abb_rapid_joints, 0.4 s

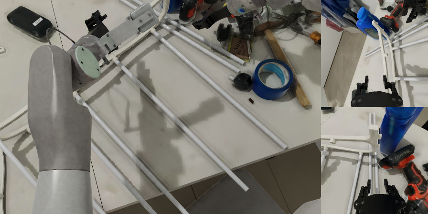R joints 45 50 -54 -92 87 50 -29, 545 -251 95, 56 14 -82, 24 -97 -1, 38. L joints -60 24 58 -71 4 16 -41, 628 -12 177, 54 -61 -58, -76 -6 -65, 41. Camera 191 195 800, 30 -25 -92, -64 -76 0
T_ROB_R: MoveAbsJ [45.2,49.7,-53.8,-92.2,87.2,50.3,-28.8], vmax, fine, tool0;
T_ROB_R: g_MoveTo 37.8;
T_ROB_L: MoveAbsJ [-59.5,24.4,58.1,-70.6,3.5,15.5,-41.2], vmax, fine, tool0;
T_ROB_L: g_MoveTo 41.3;

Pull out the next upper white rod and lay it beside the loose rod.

T_ROB_R: MoveAbsJ [45.3,49.8,-53.7,-92.3,87.1,50.2,-28.8], vmax, fine, tool0;
T_ROB_R: g_MoveTo 38.8;
T_ROB_L: MoveAbsJ [-59.6,24.4,58.1,-70.6,3.4,15.6,-41.3], vmax, fine, tool0;
T_ROB_L: g_MoveTo 42.1;
